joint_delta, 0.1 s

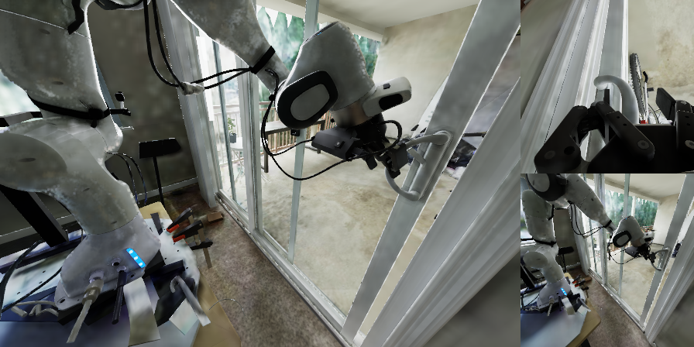R joints -24 12 -12 -126 10 175 -15, 552 -423 248, 47 -36 -81, 50 86 -9, 61. Camera 70 -498 437, 59 67 -45, 74 -67 -3

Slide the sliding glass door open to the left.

R483523516528514505482499
